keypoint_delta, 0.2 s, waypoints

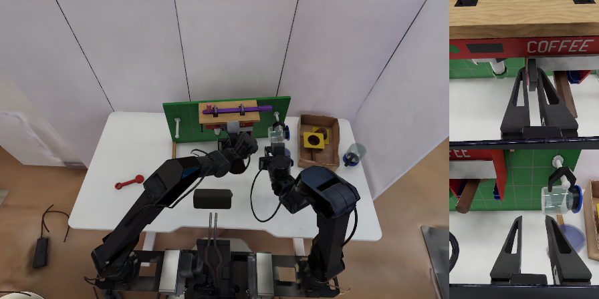R 167 801 551, -7 25 97, 100 0 7, 28. L 24 789 614, -7 33 94, 100 0 7, 13. Camera 992, 0 82 57, 100 0 0

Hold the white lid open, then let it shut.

R500500500496500500505500500 L502500498514500502484500500
